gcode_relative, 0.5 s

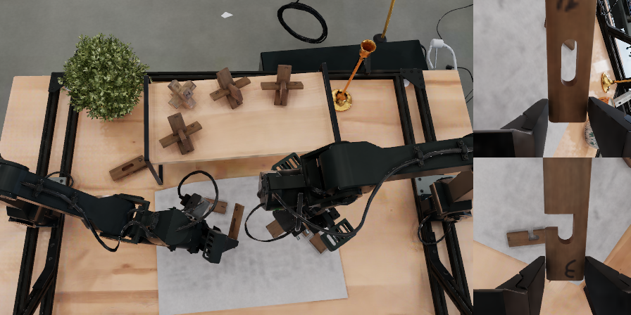R -34 -114 180, -1 6 -100, 84 55 3, 28. L -83 31 107, -5 -84 -55, -40 -49 78, 28. Camera -201 26 926, 35 -2 -94, -2 -100 1

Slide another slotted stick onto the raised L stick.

T1 G91 G1 X0.0 Y0.0 Z0.0 A0.0 B0.0 C0.0 S0.0
T2 G91 G1 X-6.8 Y-15.5 Z14.6 A-10.4 B8.2 C2.6 S0.0
